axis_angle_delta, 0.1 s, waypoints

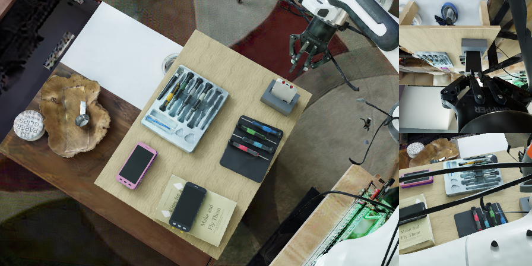R 458 -363 379, -12 76 -64, -99 -16 0, 20. Camera 331 192 1643, 16 -17 -97, -74 -68 0

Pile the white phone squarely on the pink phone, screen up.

position: -0.1 0.3 -0.1; rotation: 0.28 0.13 0.95 0.1; gripper: 5.9
